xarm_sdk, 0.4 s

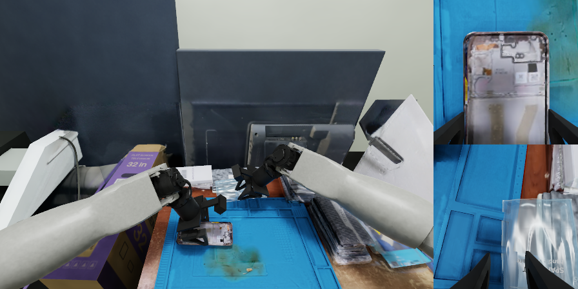R 671 -22 44, 10 60 -79, 96 14 23, 33. L 536 92 29, -2 -43 -90, -100 4 0, 74. Base. Camera 151 62 586, 84 -1 -55, 0 -100 0
right.set_servo_cartesian([671.2, -21.6, 43.9, 163.8, -34.2, 107.8])
right.set_gripper_position(315)
left.set_servo_cartesian([536.4, 92.0, 29.0, 179.8, -25.3, -92.2])
left.set_gripper_position(695)
base.move(0.0, 0.0, 0.0)

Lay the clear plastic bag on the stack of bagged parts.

right.set_servo_cartesian([669.0, -21.6, 42.2, 163.5, -34.1, 108.0])
right.set_gripper_position(325)
left.set_servo_cartesian([536.4, 91.0, 16.9, 180.0, -25.0, -92.2])
left.set_gripper_position(587)
